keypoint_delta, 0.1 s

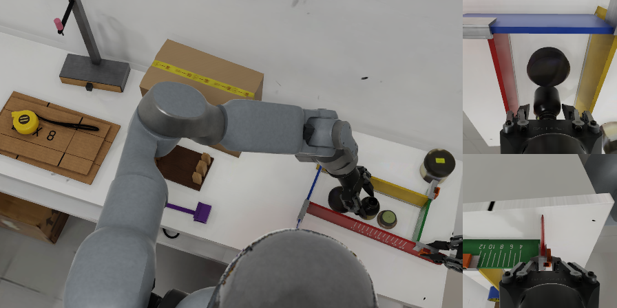R 446 1243 369, -65 71 28, -40 0 -92, 21. L 328 1262 487, 48 85 -21, 39 0 92, 57. Camera 1300, 0 90 44, 100 0 0

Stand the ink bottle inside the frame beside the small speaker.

R500500500492500481509500520 L497469504502499504499499495
